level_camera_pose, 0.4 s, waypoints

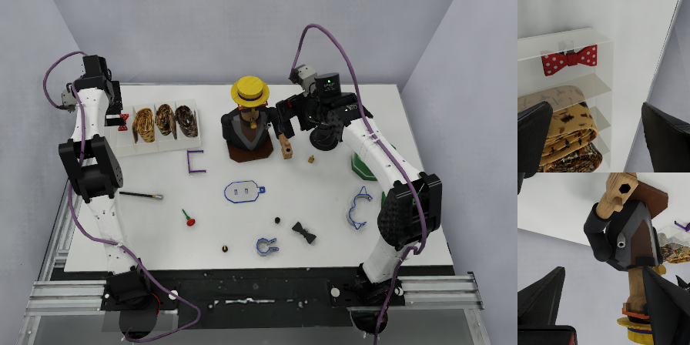R 122 754 615, -46 62 64, -81 -1 -59, 92. L -439 852 728, -35 83 43, -15 -51 85, 85. Camera 962, 2 87 50, 100 -3 0
R530688404454562564419499441092 L390713432465583543485449585085

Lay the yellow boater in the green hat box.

R504664406446531579417500444092 L390713432465583543485449585086
